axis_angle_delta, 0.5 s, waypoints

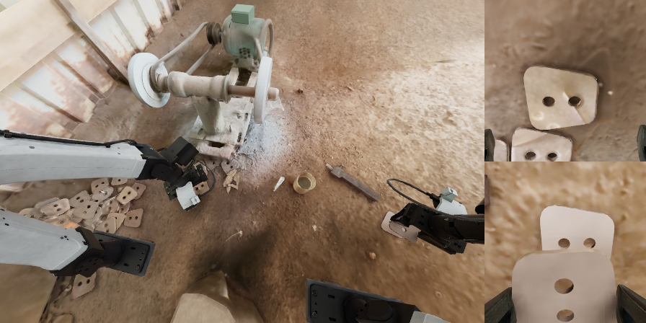R 219 -522 75, 5 -1 -100, -50 -87 -1, 69. L 241 184 64, 3 -4 -100, -63 78 -5, 98. Camera 135 -74 601, 39 15 -91, 17 -98 -9

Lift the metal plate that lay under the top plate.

right position: 0.2 -1.3 -1.9; rotation: -0.24 0.92 -0.32 0.7; gripper: 5.0
left position: 0.3 0.5 -2.1; rotation: 0.73 0.69 0.04 2.1; gripper: 9.7
